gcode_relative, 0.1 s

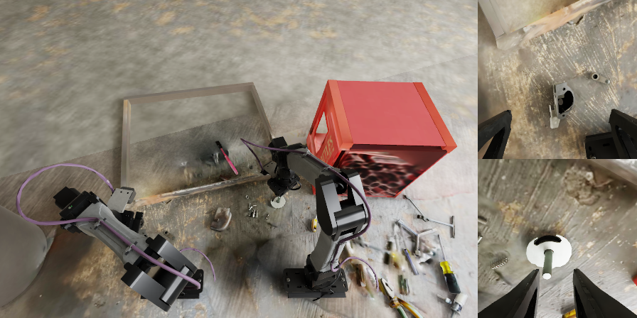R 300 -143 71, 0 -2 -100, 60 -80 2, 30. L 151 363 165, 33 -7 -94, -17 -98 1, 89. Camera -135 32 929, 56 -2 -83, -1 -100 2

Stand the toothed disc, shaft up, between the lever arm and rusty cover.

T1 G91 G1 X0.0 Y-0.4 Z-0.2 A0.0 B0.0 C0.0 S30.5
T2 G91 G1 X0.0 Y0.0 Z0.0 A0.0 B0.0 C0.0 S89.6
